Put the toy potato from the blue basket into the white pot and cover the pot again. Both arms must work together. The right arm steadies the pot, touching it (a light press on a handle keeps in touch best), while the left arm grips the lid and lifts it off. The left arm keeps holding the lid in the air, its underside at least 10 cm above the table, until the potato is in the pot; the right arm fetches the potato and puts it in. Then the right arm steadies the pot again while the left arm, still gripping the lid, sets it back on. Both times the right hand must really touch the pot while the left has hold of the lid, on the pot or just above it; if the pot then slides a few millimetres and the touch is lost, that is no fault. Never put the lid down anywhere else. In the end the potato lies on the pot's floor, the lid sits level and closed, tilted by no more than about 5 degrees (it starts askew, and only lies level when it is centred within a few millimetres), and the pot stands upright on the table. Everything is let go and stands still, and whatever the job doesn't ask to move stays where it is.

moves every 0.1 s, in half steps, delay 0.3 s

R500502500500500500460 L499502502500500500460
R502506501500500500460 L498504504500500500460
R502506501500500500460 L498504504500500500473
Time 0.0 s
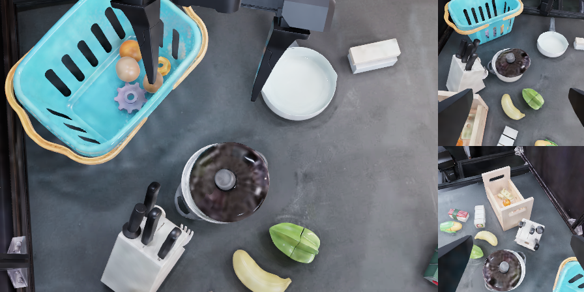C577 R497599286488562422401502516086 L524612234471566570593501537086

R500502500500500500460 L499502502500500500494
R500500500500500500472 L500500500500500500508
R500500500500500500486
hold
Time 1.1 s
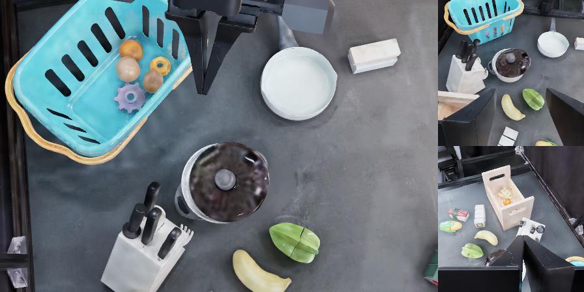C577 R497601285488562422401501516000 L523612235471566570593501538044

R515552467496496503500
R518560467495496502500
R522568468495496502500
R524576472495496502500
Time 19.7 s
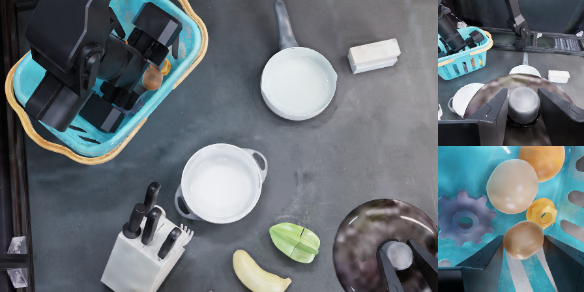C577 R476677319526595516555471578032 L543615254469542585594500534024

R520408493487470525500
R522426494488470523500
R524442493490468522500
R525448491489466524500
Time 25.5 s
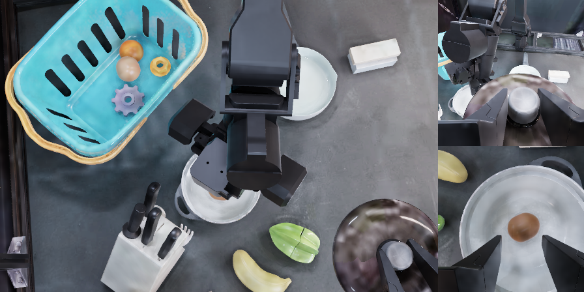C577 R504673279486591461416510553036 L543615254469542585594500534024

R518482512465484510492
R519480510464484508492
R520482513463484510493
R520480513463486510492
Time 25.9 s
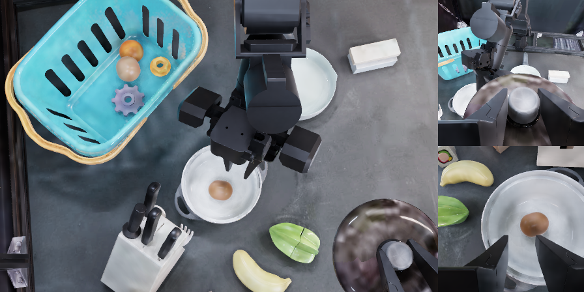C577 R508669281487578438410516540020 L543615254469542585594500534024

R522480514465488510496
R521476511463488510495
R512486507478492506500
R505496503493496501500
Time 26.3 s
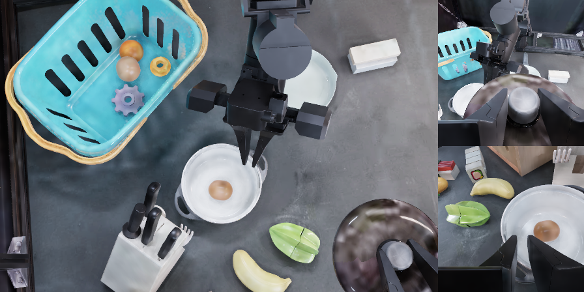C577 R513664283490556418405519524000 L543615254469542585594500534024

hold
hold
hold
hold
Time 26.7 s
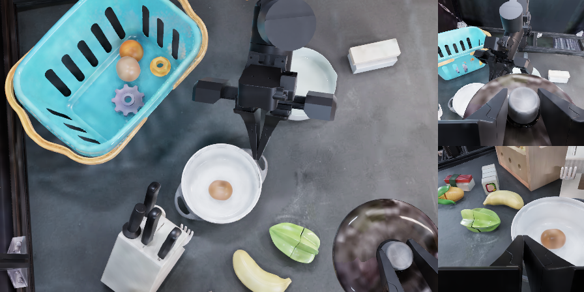C577 R514663284492548412403518518000 L543616254469542585594500534024

R503508504501496507500
R512526511501486523500
R519542519501478537500
R517534518499480531500
R508516511500492513500
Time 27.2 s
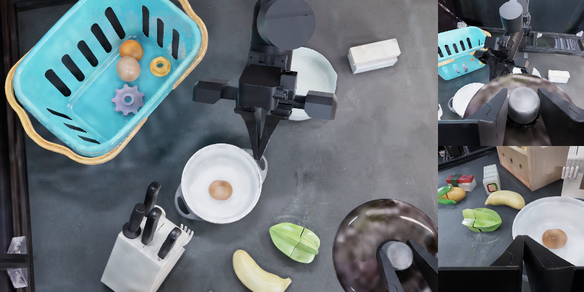C577 R515665285493547412402513515000 L543616254469542585594500534024

R503504504
hold
hold
hold
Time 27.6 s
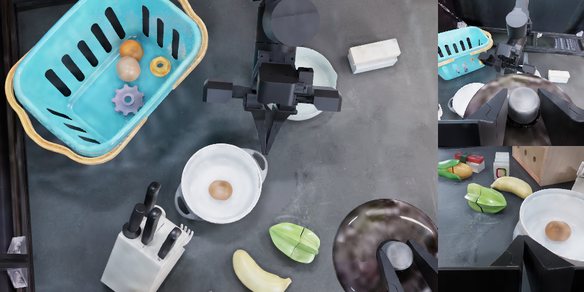C577 R517669287494546411400499506000 L543616254469542585594500534024

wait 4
R497502496
R497504496
R497502496
R499504497
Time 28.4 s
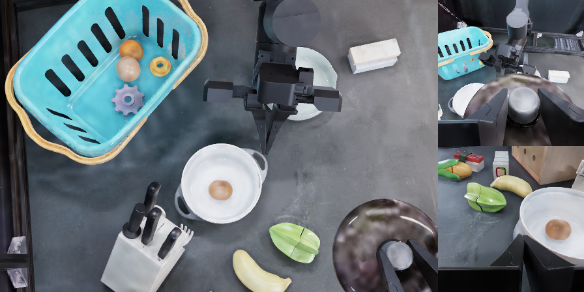C577 R518669287494546411400499506000 L543615254469542585594500534024

R497506496
R497504496
R499502497
R501506498
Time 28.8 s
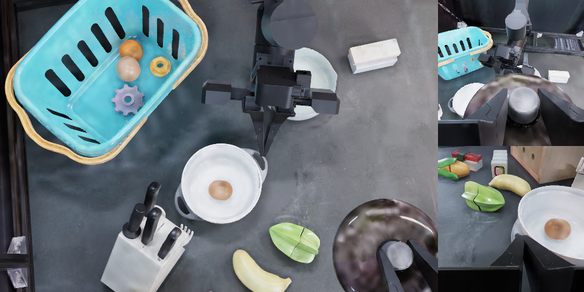C577 R517670287494546411400500507000 L543615254469542585594500534024

R501506498
hold
R500502500
R500504500
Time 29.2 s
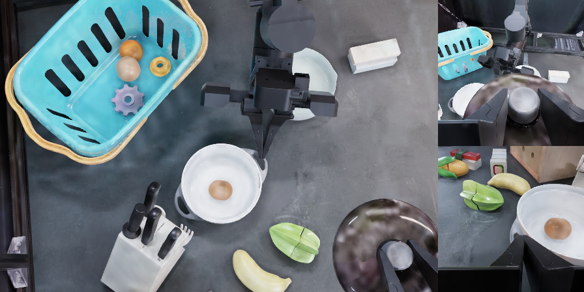C577 R517671286494546411400500507000 L543615254469542585594500534024

R500504500
R500504500
R500504500
R500506500
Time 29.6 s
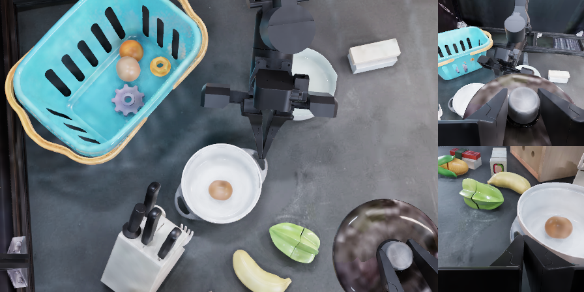C577 R517672286494546411400500507000 L543616254469542585594500534024

R500500500
R500500500
hold
hold
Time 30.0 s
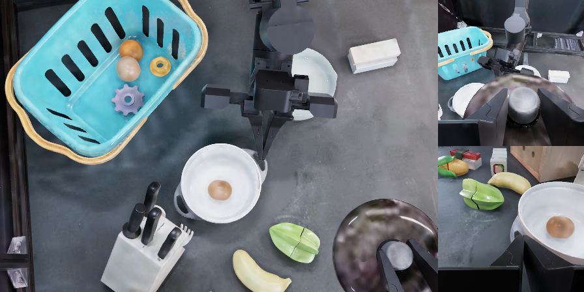C577 R517672286494546411400500507000 L543616254469542585594500534024

hold
hold
L493508508498496499500
L476528532498490499500
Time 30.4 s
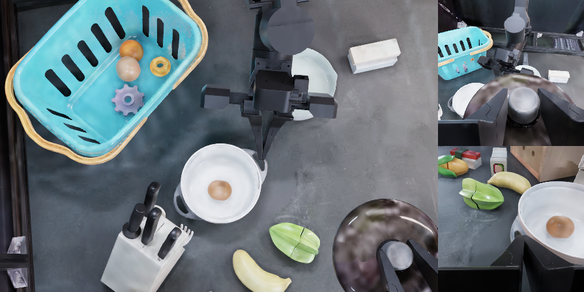C577 R517672286494546411400500507000 L543616254469542585594500534024

L447556560497482501500
L422586576497476501500
L403608579498472499500
L390626568498470499500
L388634551496468498500
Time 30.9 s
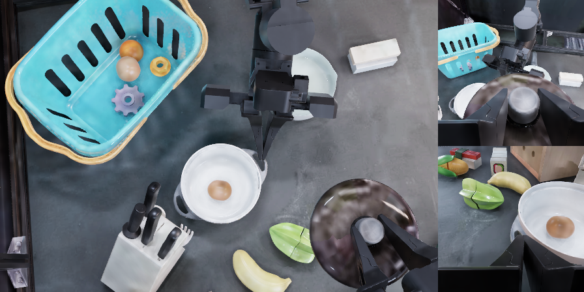C577 R517672286494546411400500507000 L537623262462543582591500542024

L399626532496472498500
L418602517498478499500
L449564506500486500500
L481526501
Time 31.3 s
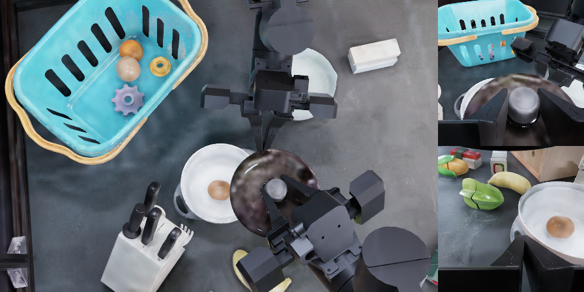C577 R517672286494546411400500507000 L515649274446546571580501560024

L497504501
hold
hold
hold
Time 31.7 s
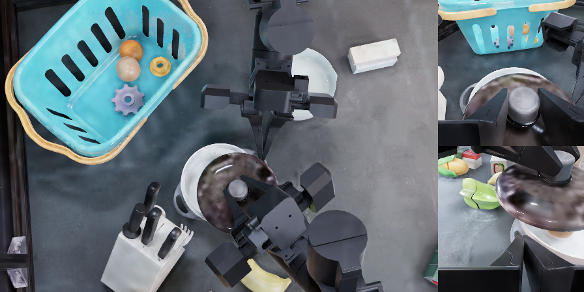C577 R517672286494546411400500506000 L507660276441546566575501566024

L496500503
L494500503
L494502503
L494502503
L493502505500498500500
L494502503
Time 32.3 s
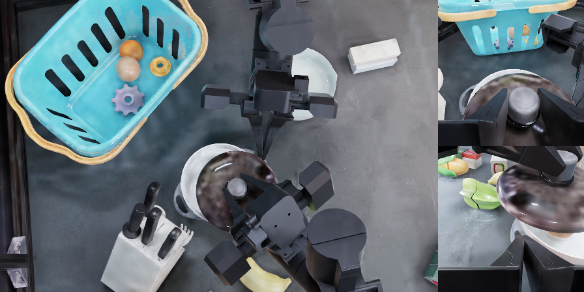C577 R517672286494546411400500506000 L506660276441546566575501566024

L495502504
L495502504
L495500504500498500500
L495502504
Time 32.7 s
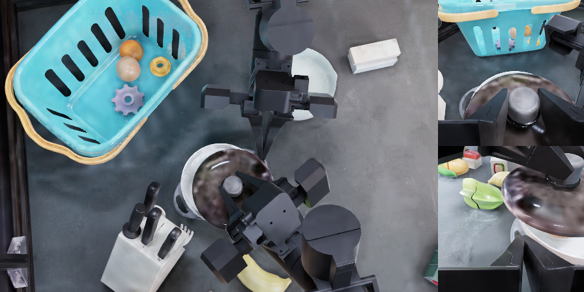C577 R517672286494546411400500506000 L505660277440546566574501567024

L493502505
L494502503
L494502503501498498500
L494504503
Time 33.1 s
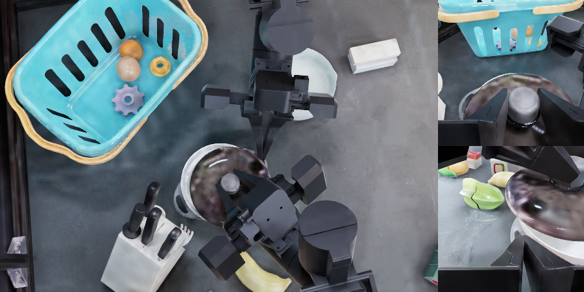C577 R517672286494546411400500506000 L504661278439546565574501568024

L494502503
L495500504
L493504505500498500500
L495504504
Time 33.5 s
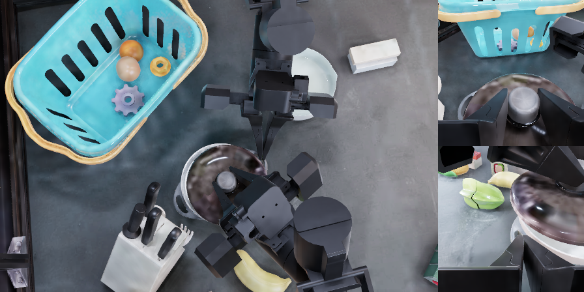C577 R517672286494546411400500506000 L502661278439546565573500568024

L494502503
L494502503
L494502503500498500500
L498504504
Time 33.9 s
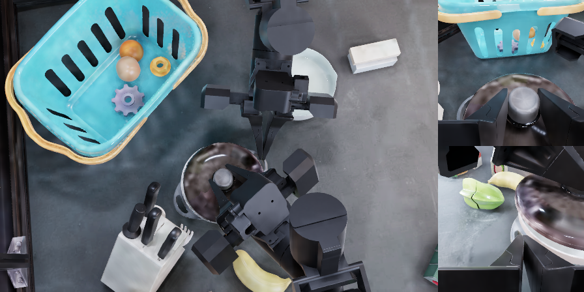C577 R517672286494546411400500506000 L501662280439546564573500569024

L500508500
L500510500
L499508497
L500506500
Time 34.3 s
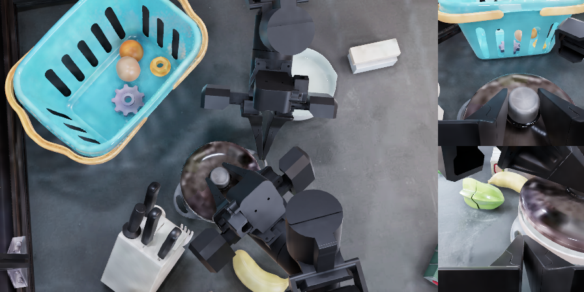C577 R517672286494546411400500506000 L500662280438546564572500569024

L500506500
L500506500
L500506500
L501506498
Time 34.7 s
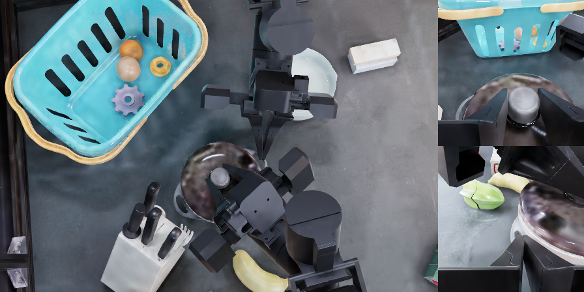C577 R517672286494546411400500506000 L500663280438546564572501569024

L501506498
L500508500
L500508500
L500500500
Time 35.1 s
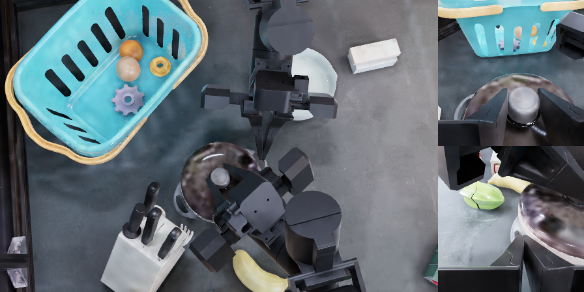C577 R517672286494546411400500506000 L500664280438546564572500569024

hold
hold
L502504501
L500504500
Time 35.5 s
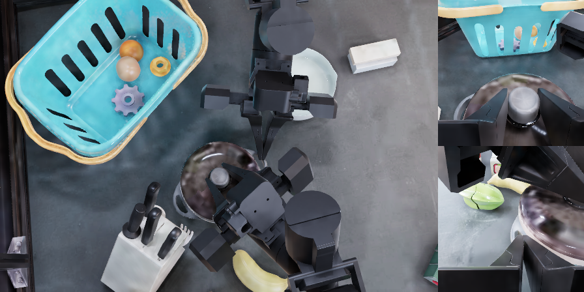C577 R517672286494546411400500506000 L500664280438546564572500570024

L500502500500500500520
L502500501500500500520
L500500500500500500512
hold
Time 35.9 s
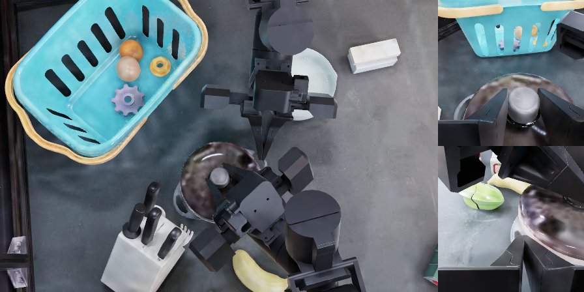C577 R517672286494546411400500506000 L500664280438546564572500570028

hold
hold
R500486500500498500500 L506486497500502500500
R504470502498494499500 L511472492500504500500
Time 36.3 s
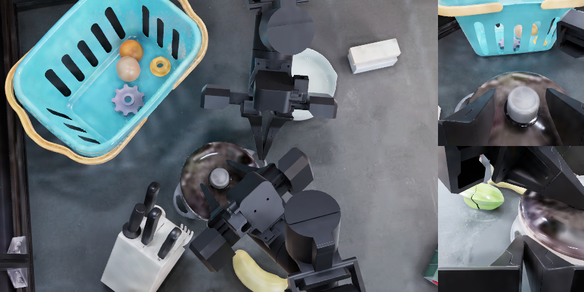C577 R517672286494546411400500506000 L500664280438546564572501570044

R508450507499492497528 L525456484501508498509
R514436512499488497528 L538448480501510498509
R523426524499488497540 L549440472501510498528
R532422533499486497540 L554434468501510498522
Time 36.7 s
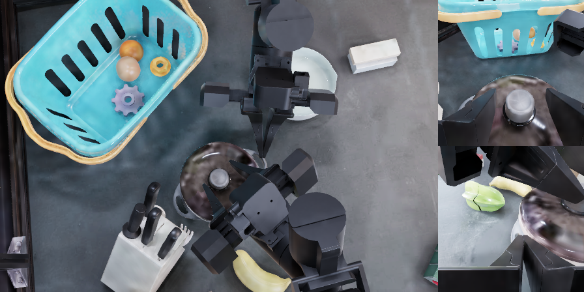C577 R517667287497546411400500503011 L503659278440546565573500568048

R538424539499486497540 L558434465501512498521
R541426542499488497525 L559434466501512498507
R524456527500494500507 L536460479500508500506
R507482508498498499505 L513486493
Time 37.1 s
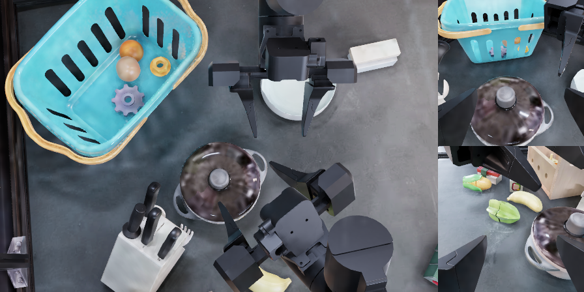C577 R523653293506546412400502494079 L513646273446546570578499562080

R498494499
hold
hold
hold
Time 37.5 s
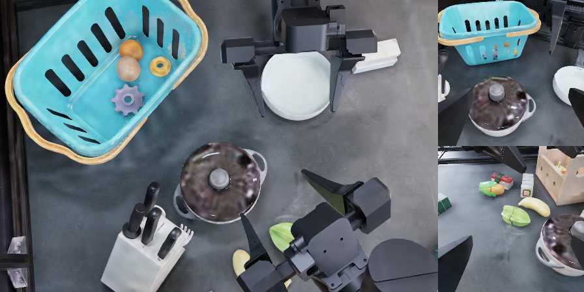C577 R526647296509546412400502491087 L518641270448547572581498559086

hold
hold
hold
hold
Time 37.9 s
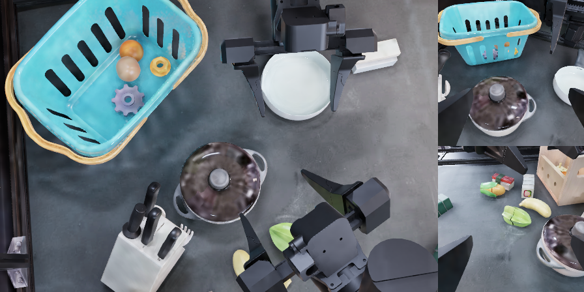C577 R526647296509546412400503491087 L518641270448547572581498559086

hold
hold
hold
hold
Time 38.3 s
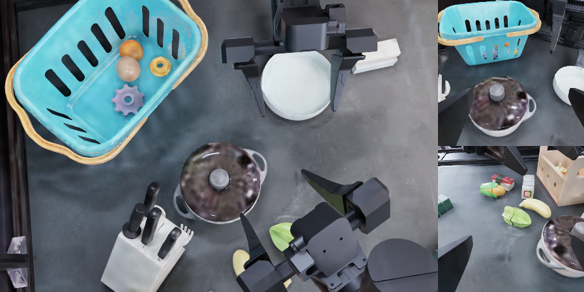C577 R526647296509546412400503491087 L518641270448547572581498559086

hold
hold
hold
hold
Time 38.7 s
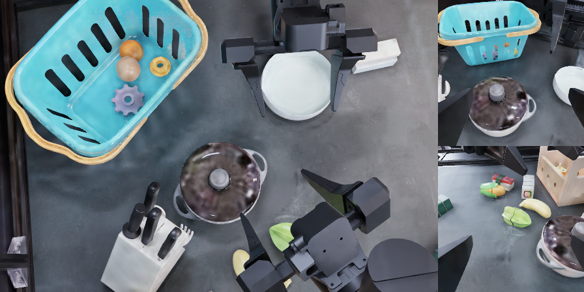C577 R526647296509546412400503491087 L518641270448547572581498559086

done
